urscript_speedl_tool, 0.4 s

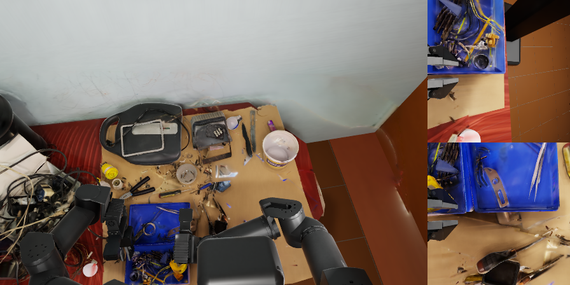R -98 1228 174, 1 99 11, 100 0 -1, 18. L -324 1223 152, 3 85 -53, -100 0 -6, 19. Camera 1292, 0 89 45, 100 0 0

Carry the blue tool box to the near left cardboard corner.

speedl(in_tool([0.007, 0.001, -0.100, 0.00, -0.02, 0.00]), a=5) # right
rq_move(175) # right
speedl(in_tool([0.052, 0.000, -0.083, 0.02, 0.00, 0.00]), a=5) # left
rq_move(174) # left
